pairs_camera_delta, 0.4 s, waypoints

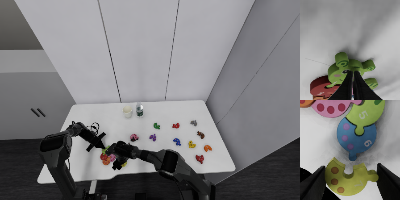R -166 382 798, -10 65 76, 59 -57 57, 61. L -313 320 870, 51 70 50, 66 -69 30, 0. Camera 880, 1 -69 -72

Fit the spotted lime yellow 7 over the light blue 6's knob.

R: position x=-2 y=-3 z=+6 rotation rx=+0.5 ry=-0.4 rz=+0.6 grip=-11 | L: position x=-1 y=+4 z=+1 rotation rx=+0.3 ry=-0.4 rz=+0.6
